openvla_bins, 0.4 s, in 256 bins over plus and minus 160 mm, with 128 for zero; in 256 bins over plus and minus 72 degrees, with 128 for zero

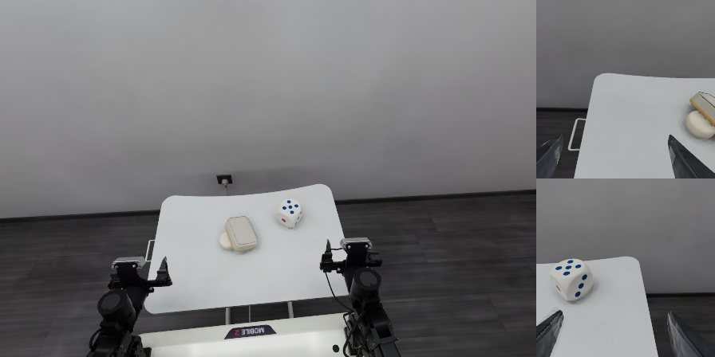R 227 195 815, -4 -60 80, 100 -4 3, 83. L -350 245 799, -1 -58 81, 100 -6 -4, 83. Camera 952, -2 -62 -79

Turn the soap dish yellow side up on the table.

128 128 128 128 128 128 255 165 119 135 119 143 120 232
